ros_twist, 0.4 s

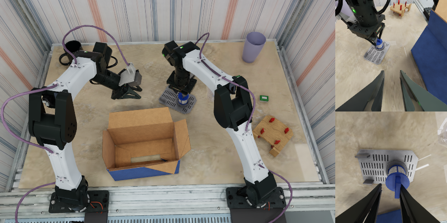R 411 -61 67, 2 2 -100, -49 -87 -3, 33. L 356 101 155, -7 -76 -64, -100 9 0, 29. Camera -169 -2 936, 50 0 -87, -2 -100 -1

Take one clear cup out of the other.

right_twist: {linear: {x: -0.009, y: 0.002, z: 0.023}, angular: {x: 0.03, y: 0.00, z: 0.00}}
right_gripper: {position: 0.034}
left_twist: {linear: {x: 0.000, y: 0.000, z: 0.000}, angular: {x: 0.00, y: 0.00, z: 0.00}}
left_gripper: {position: 0.030}
